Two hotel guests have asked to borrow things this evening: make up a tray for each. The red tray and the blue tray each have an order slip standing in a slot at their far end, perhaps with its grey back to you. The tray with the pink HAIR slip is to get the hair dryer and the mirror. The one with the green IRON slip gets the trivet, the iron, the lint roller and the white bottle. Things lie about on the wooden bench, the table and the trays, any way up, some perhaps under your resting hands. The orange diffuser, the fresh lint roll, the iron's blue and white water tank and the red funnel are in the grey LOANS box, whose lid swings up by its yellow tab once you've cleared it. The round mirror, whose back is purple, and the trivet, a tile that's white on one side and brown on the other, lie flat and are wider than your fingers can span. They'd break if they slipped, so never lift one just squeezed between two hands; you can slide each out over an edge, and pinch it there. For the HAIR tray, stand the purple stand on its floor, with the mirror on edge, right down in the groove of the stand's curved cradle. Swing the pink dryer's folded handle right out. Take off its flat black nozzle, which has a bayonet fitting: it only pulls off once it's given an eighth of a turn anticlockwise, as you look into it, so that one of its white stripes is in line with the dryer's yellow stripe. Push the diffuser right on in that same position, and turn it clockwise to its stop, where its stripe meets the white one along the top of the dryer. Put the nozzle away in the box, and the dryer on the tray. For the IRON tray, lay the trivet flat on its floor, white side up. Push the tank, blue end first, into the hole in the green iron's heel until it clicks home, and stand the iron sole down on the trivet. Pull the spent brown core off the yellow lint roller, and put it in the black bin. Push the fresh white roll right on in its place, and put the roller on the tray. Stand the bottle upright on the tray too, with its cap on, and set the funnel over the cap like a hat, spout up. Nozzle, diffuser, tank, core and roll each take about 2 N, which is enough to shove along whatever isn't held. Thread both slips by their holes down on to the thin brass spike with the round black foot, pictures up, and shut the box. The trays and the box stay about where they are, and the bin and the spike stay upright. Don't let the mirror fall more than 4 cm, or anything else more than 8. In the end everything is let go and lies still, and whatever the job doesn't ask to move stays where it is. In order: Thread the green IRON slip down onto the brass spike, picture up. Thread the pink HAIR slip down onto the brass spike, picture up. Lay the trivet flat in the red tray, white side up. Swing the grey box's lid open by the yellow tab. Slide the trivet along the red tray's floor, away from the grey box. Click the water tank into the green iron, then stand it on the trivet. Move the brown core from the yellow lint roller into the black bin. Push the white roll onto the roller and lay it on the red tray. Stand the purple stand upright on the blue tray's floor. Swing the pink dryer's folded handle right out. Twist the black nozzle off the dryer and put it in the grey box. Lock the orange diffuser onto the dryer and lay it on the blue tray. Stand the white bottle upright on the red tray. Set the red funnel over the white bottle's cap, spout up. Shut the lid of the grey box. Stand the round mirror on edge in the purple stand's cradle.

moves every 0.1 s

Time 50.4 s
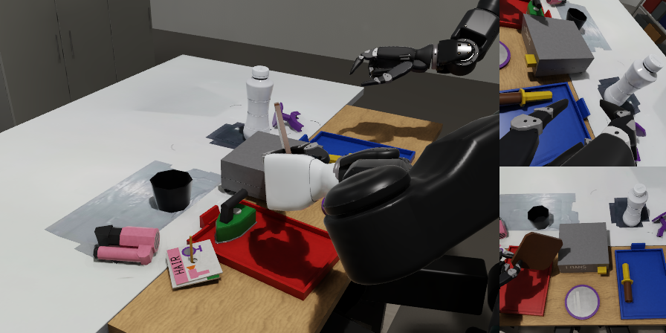C528 R564595535418548468447459574036e653545561 L518596444496508600402520495007e532566347

L503509485493502517498e513512485
L502510485493503517498e514513484
L502512484494503516498
L501516483493502516498
